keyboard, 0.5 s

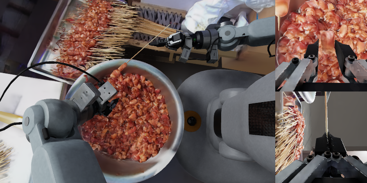R 53 629 302, -100 0 -8, 0 -100 0, 2. L -79 645 101, 36 88 31, 67 -1 -74, 24. Camera 1076, 0 98 18, 100 0 0

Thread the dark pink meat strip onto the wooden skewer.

R> x2 L> a33 r13 w17 q1 x3
